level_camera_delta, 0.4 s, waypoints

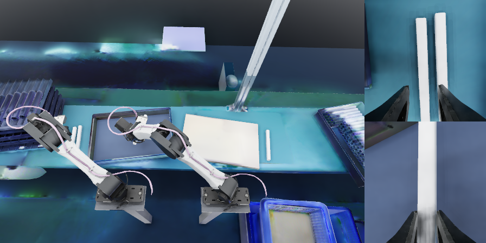R -231 1052 548, -6 84 53, 95 21 -22, 18. L -632 1041 522, -3 94 35, 99 -1 12, 28. Camera 1141, 1 86 51, 100 -2 0

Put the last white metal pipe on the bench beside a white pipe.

R495485505503500502486 L500500500500500500499
